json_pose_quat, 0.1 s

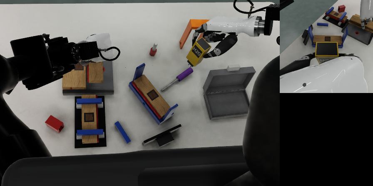R 432 -122 197, -45 62 -65, 81 59 0, 39, tips -36 116 223, -30 171 204, -40 120 159, -60 125 150, -80 130 142. L 467 183 73, 9 15 -99, 47 -88 -9, 57, tips 36 107 226, 29 180 206, 41 123 159, 61 128 151, 82 134 144. Camera 5 181 879, 39 -16 -91, -6 -99 14
{"right": {"position": [0.432, -0.122, 0.197], "rotation": [0.374, -0.413, -0.808, -0.190], "gripper": 0.039, "thumb": [-0.036, 0.116, 0.223], "index": [-0.030, 0.171, 0.204], "middle": [-0.040, 0.120, 0.159], "ring": [-0.060, 0.125, 0.150], "little": [-0.080, 0.130, 0.142]}, "left": {"position": [0.467, 0.183, 0.073], "rotation": [0.061, -0.968, -0.237, -0.061], "gripper": 0.057, "thumb": [0.036, 0.107, 0.226], "index": [0.029, 0.180, 0.206], "middle": [0.041, 0.123, 0.159], "ring": [0.061, 0.128, 0.151], "little": [0.082, 0.134, 0.144]}}

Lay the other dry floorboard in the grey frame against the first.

{"right": {"rotation": [0.375, -0.413, -0.808, -0.189], "gripper": 0.000}, "left": {"position": [0.464, 0.159, 0.068], "rotation": [0.056, -0.970, -0.232, -0.052], "gripper": 0.012, "thumb": [0.036, 0.106, 0.226]}}
